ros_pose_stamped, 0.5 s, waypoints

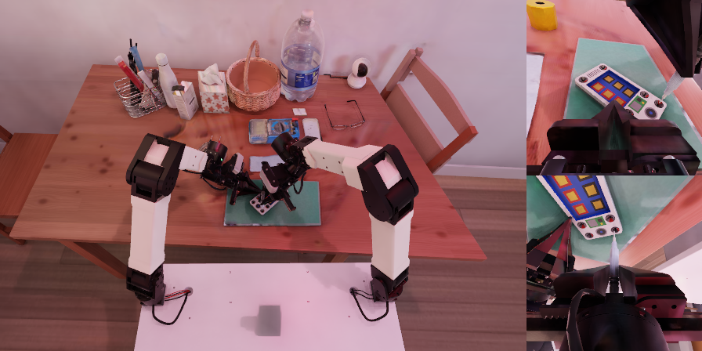R 248 12 83, -27 56 -79, -90 -43 0, 11. L 311 23 25, -21 -89 -41, -97 15 17, 0. Camera -165 32 923, 51 -2 -86, -1 -100 2
right_pose: {position: {x: 0.2479, y: 0.0116, z: 0.0833}, orientation: {x: -0.799, y: 0.503, z: 0.278, w: 0.174}}
right_gripper: {position: 0.0112}
left_pose: {position: {x: 0.3110, y: 0.0234, z: 0.0247}, orientation: {x: 0.580, y: -0.607, z: 0.298, w: 0.455}}
left_gripper: {position: 0.0000}

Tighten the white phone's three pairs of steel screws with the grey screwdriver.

right_pose: {position: {x: 0.2484, y: 0.0089, z: 0.0708}, orientation: {x: -0.800, y: 0.503, z: 0.278, w: 0.173}}
right_gripper: {position: 0.0000}
left_pose: {position: {x: 0.3127, y: 0.0262, z: 0.0171}, orientation: {x: 0.589, y: -0.611, z: 0.292, w: 0.441}}
